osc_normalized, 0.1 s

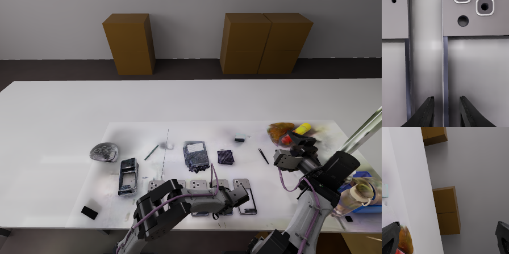R 312 -350 334, 95 30 -11, 16 -16 97, 89. L 224 -118 17, 42 2 -91, 0 -100 -2, 22. Camera -88 -1 843, 69 -1 -72, -2 -100 0

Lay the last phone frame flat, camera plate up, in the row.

[0.000, 0.000, 0.000, 0.000, 0.000, 0.000, -1.00, 0.007, -0.016, 0.063, -0.033, -0.012, -0.003, 0.47]
